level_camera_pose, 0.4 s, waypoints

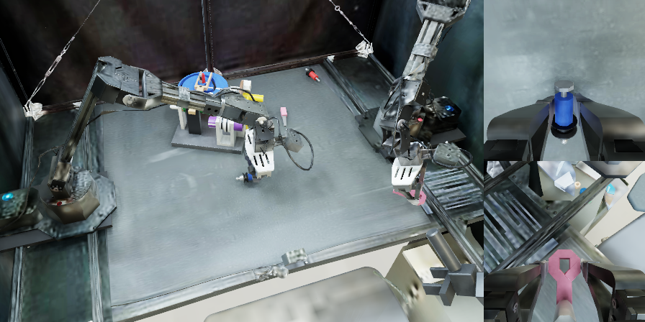R 431 794 604, 46 85 -26, -47 -1 -88, 39. L 32 838 701, 0 100 0, 19 0 -98, 17. Camera 864, 0 74 67, 100 0 0
R608699401546585474453499412039 L508709425500600500519500402017

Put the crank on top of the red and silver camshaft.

R608699401546585474453499412000 L508710425500600499491499400000
